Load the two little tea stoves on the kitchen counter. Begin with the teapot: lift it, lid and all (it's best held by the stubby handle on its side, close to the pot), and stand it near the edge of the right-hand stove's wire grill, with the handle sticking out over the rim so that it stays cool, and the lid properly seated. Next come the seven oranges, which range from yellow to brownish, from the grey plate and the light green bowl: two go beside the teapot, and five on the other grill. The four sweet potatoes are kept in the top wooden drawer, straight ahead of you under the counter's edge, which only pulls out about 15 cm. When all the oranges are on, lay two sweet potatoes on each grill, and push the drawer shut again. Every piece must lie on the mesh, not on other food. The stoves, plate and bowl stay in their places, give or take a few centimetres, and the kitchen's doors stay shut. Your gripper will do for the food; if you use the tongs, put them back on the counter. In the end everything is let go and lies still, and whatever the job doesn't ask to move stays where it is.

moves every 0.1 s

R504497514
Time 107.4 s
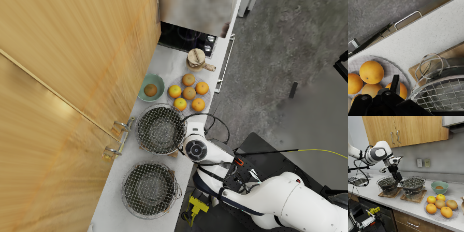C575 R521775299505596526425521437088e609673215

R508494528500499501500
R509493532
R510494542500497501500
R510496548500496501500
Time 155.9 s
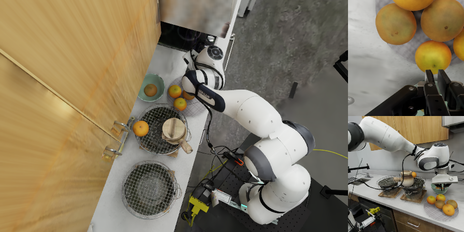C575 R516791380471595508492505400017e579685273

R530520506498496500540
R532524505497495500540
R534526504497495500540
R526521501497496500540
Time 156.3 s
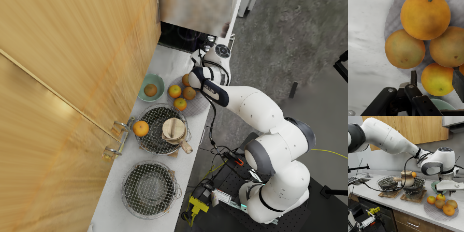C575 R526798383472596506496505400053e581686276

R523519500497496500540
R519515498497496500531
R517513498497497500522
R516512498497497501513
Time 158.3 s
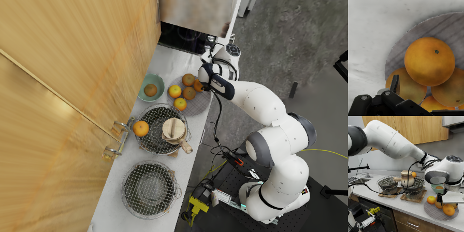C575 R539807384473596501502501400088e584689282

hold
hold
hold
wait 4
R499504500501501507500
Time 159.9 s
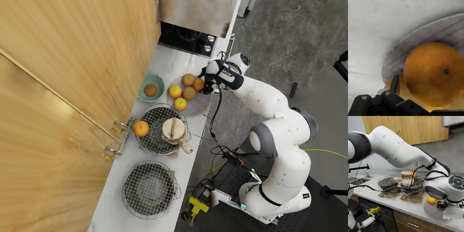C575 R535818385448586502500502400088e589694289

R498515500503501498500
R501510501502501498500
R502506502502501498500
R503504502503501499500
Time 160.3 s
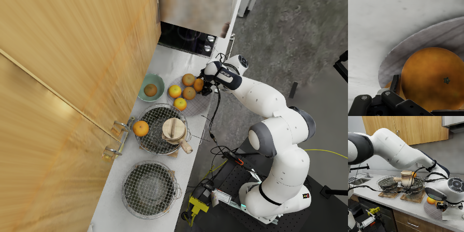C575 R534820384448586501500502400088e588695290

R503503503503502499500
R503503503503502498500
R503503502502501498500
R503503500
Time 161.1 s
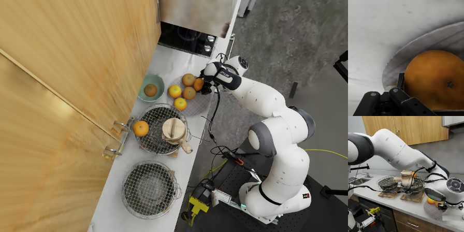C575 R535821385449586504499504400075e588696290

R501499498500500499460
R501499498500500499460
R501499498500500499460
R501499498500500499460
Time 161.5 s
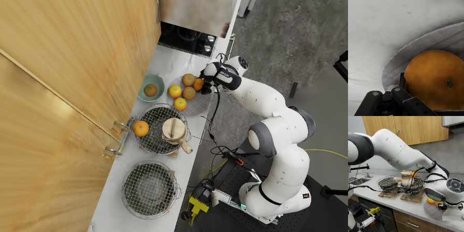C575 R535821385449586504499504400073e588696290

R501499498
R501499498
R501499498
R501499498
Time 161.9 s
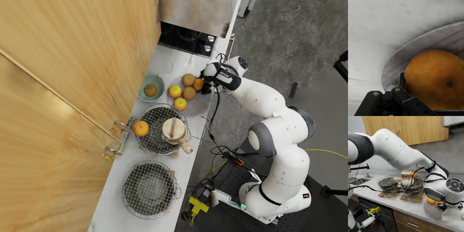C575 R535821385449586504499504400073e588695289

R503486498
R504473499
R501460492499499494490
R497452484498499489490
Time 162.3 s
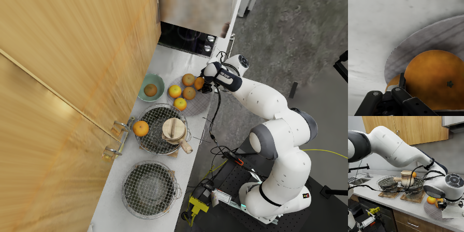C575 R536816385452588505500506400072e588692286

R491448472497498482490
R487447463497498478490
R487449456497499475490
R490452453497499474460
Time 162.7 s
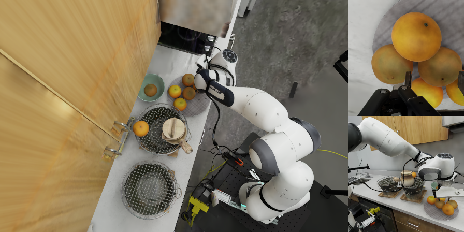C575 R530800376473596503506505400057e584684274

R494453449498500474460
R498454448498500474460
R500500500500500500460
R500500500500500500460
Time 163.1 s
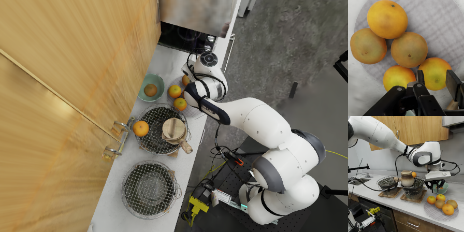C575 R525789365490599502509503400028e583679264

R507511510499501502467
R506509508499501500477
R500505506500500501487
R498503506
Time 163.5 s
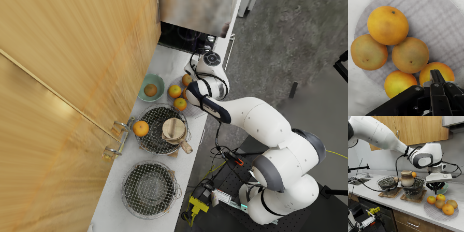C575 R527791365490599502508503400000e583679265

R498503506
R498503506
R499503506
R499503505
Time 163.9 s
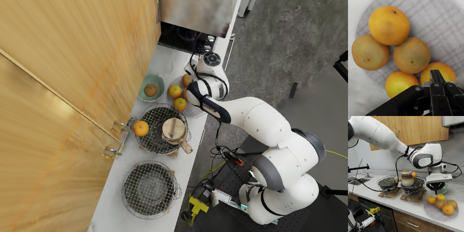C575 R527791366490599502508503400000e583679265

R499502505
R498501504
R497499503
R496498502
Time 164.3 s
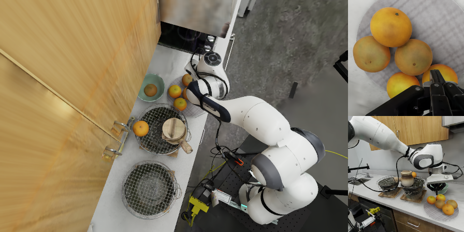C575 R528792367489599502508503400000e583680266

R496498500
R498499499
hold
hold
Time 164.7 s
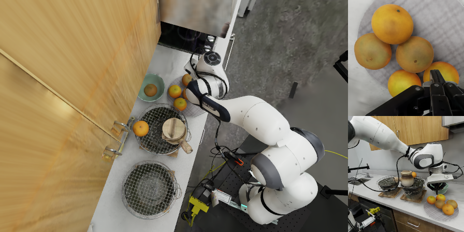C575 R527792367488599503508504400000e583680266

hold
hold
R506508508499501505540
R511517518499502510540
R516525528499504515540
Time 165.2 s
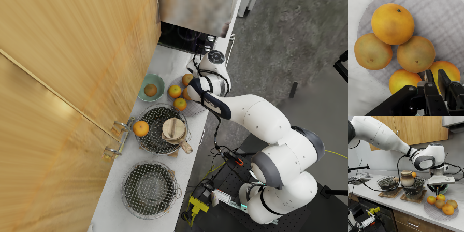C575 R528794369482598501507502400017e583681268

R520530534500505516540
R517529531501504514540
R512525527502503512540
R506519523502503511540
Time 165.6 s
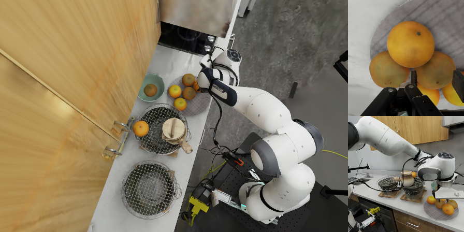C575 R535802377467595502502502400053e585684275

R503514519502502509540
R503511517502502508531
R502508514502501505522
R502507512502501504513
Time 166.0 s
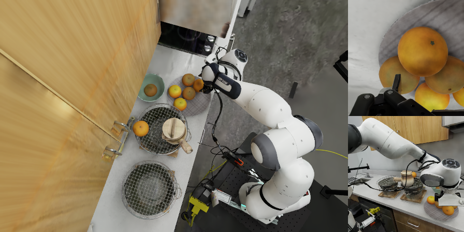C575 R536805381460591503500503400087e587687279

R501506510502501503500
R501506509502501504500
R502507509502501504500
R503507510502502503500
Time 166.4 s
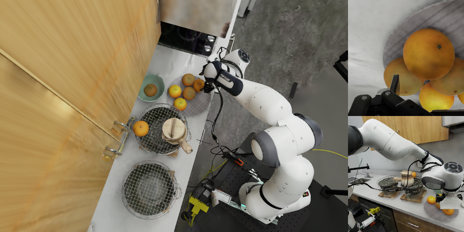C575 R537807383456590504498503400088e588688281

R503506509502501502500
R502505507
R500503504
R499502503
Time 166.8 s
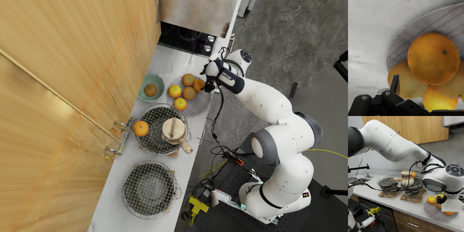C575 R538808385454589504498504400088e588689283

R499501502
R500501502
hold
hold
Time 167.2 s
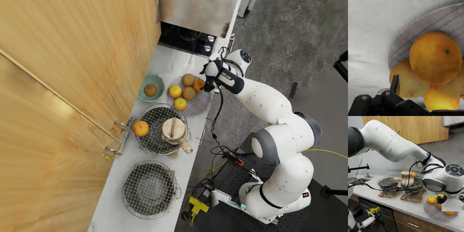C575 R537808385454589505498505400088e588689283

hold
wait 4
R497509499
R495518499
R493526500
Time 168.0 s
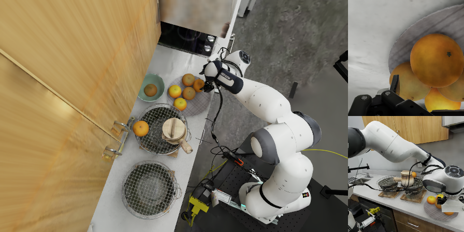C575 R537810385454589506498505400088e588690284

R493530500
R493528501
R495518502
R495513504
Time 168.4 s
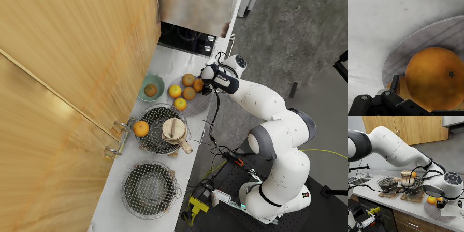C575 R536819384455589505498505400088e587693287

R495509505
R495508506
R494509505
R495507505
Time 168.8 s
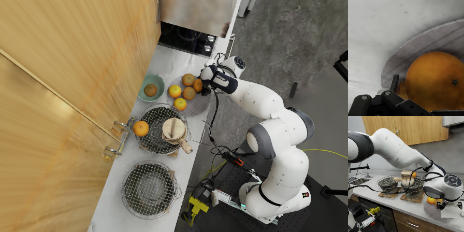C575 R535821385455589505498505400088e587695288

R495508505
R495508505
R495508505
R496505505
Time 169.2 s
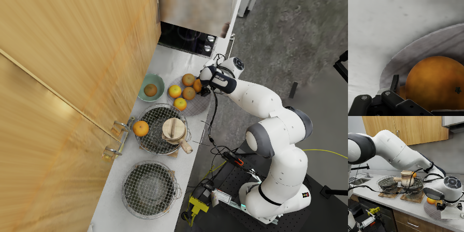C575 R534823385455589505498505400088e586696290

R496503505
R497501505
R497499505
R497499505
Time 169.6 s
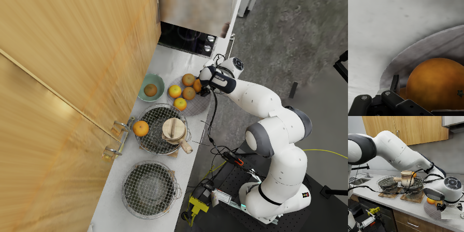C575 R534824385455589505498505400088e586696290

R497499504
R498500503
R498501502
R499501501500500499460
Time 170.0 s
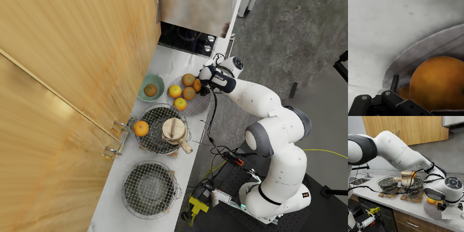C575 R534824386455589506498505400087e586697291

R499500500500500499460
R500500500500500499460
R502500500500501499460
R502500500500501499460
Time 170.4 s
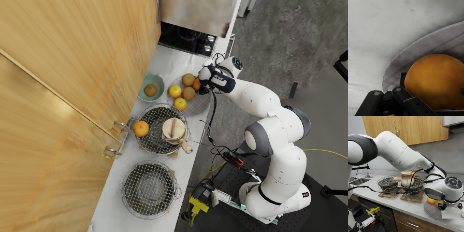C575 R533824386455589506498506400071e586697291

R502500500500501499460
R502500500500501499460
hold
hold
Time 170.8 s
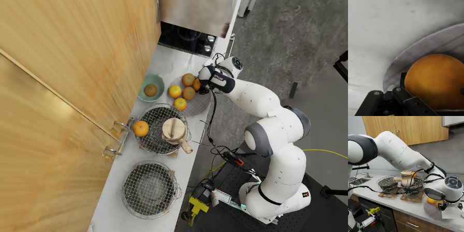C575 R533824386455589506498506400071e585697291

hold
hold
hold
hold
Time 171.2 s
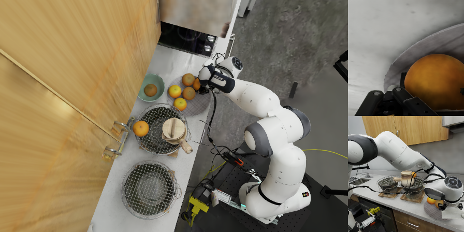C575 R533824386455589506497506400071e585697291

R501500498
R501500498
R501500498
R501500498
R501500498
R501500498
R501500498
R501500498
R501500498
R501500498
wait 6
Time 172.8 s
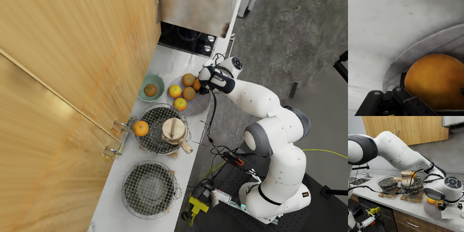C575 R534824386456589506497506400071e585697290

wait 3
R501489500
R502480500
R503468500
R504459499
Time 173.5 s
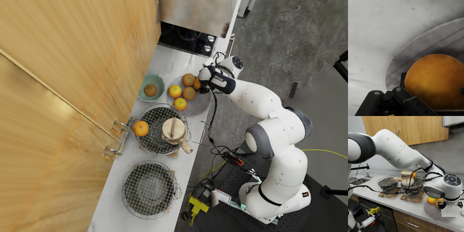C575 R534820387456590508497507400071e586695288

R505457490498500499490
R505459481498501497490
R504465468497503492490
R502470457497504488490
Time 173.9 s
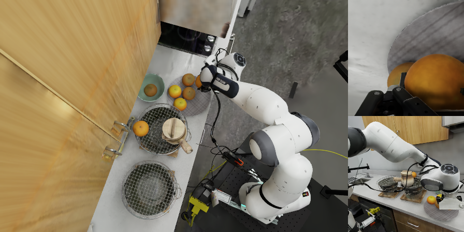C575 R536810383461592508495507400071e586688281

R500477458497504489490
R500478455497505488490
R503479455497506487490
R505479454497507485490
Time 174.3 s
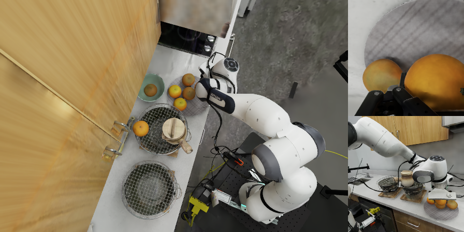C575 R535804371474596507491505401071e585682270

R504483465498505490490
R503483463497505490490
R505483460496506489490
R506482455495507487490
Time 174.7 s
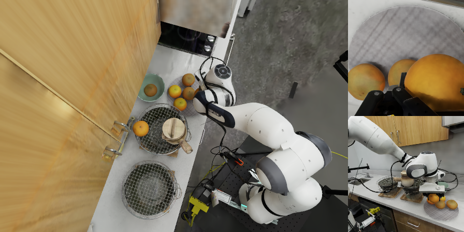C575 R534800360486599507486505401071e586677262

R504484464496506490490
R504483463496506491490
R506483461496506490490
R507482456496507489490
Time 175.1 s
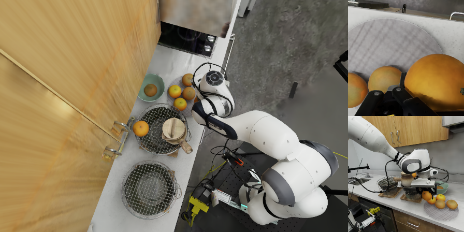C575 R535797349497600504480503402071e587675254

R504484465497505491490
R504484463497505493490
R505484460497505493490
R506484455496506492490
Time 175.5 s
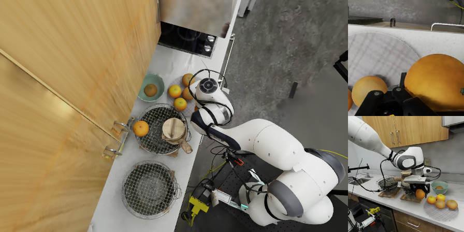C575 R535794337505600501475502403071e590673248

R504485464497505494490
R505484463498505495490
R507484461498505496490
R509484455497505496490
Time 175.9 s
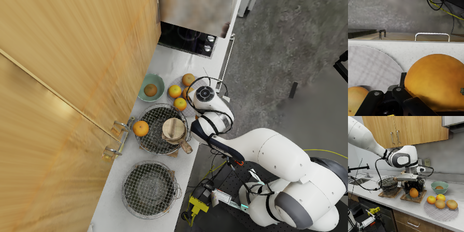C575 R536791326510600499470502405071e593671241

R507486464498504497490
R508485462498504498490
R509484460497505499490
R511483454496506500490
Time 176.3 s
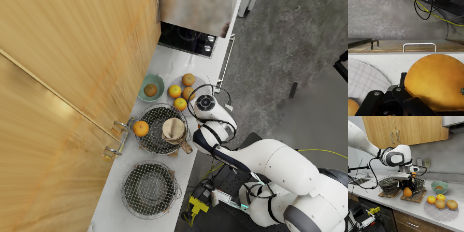C575 R539789316513599497466502406071e598671233

R507485462496505501490
R505484459495505501490
R504483455494506501490
R503482450493507501490
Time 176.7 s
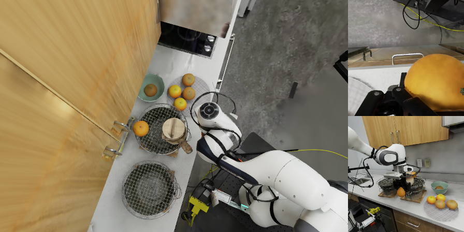C575 R542786305514599494461500408071e603671224

R500484459494505502490
R497484457494505502490
R494483454493505502490
R491482448492506501490
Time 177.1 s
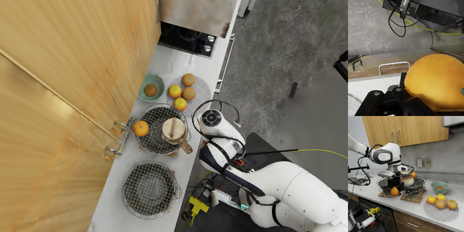C575 R543783294514598490456497410071e608672218

R490484459494504501490
R485484458494504501490
R481484456493504501490
R477484450492504501490
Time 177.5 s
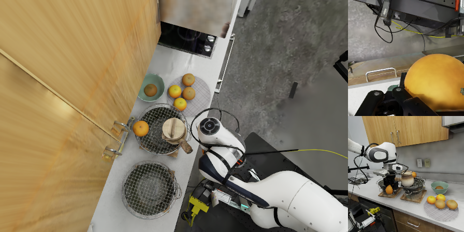C575 R541781283515598486453494412071e612674213

R480486460493503501490
R477485461493503500490
R473485459493503500490
R468484455492503500490
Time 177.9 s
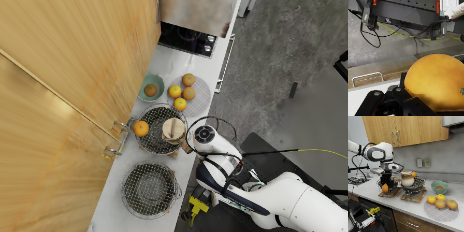C575 R536780273515597482450492414071e613674212

R471484463493502500490
R467482463492502500490
R464482462492502499490
R458482457491502499490
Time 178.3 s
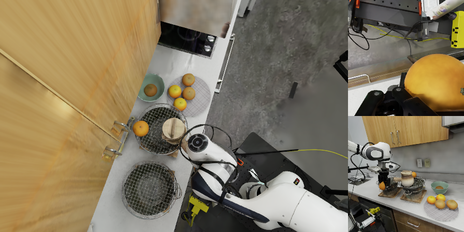C575 R531778265515597480448491415071e614674212

R463484465492501499490
R461485464491500499490
R460486463491501498490
R455485458490501498490
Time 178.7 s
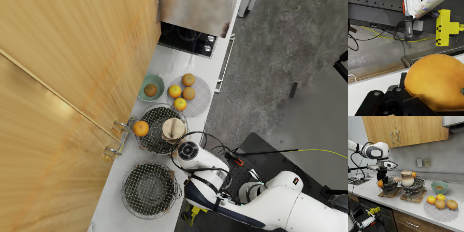C575 R522777256516596478446490416071e611673214

R461486464491500498490
R459486463490500498490
R458486462490501497490
R454486458490501497490
